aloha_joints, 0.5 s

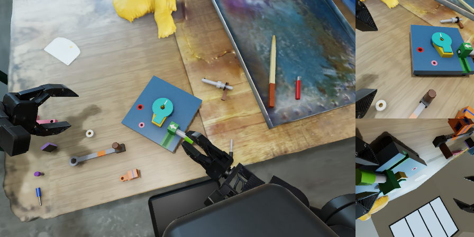R joints 30 -46 40 -141 53 22 -10, 298 -28 67, 84 53 -13, 36 -34 87, 47. L joints -147 72 -156 -94 16 -43 -43, 447 282 172, 23 -57 -79, -60 56 -58, 93. Camera 170 38 709, 31 -8 -95, -25 -97 0
[-2.570, 1.253, -2.730, -1.636, 0.280, -0.744, -0.752, 0.91, 0.532, -0.808, 0.694, -2.464, 0.918, 0.382, -0.167, 0.45]

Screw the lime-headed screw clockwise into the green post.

[-2.570, 1.253, -2.730, -1.636, 0.280, -0.744, -0.752, 0.90, 0.542, -0.977, 0.752, -2.514, 0.833, 0.447, -0.327, 0.46]
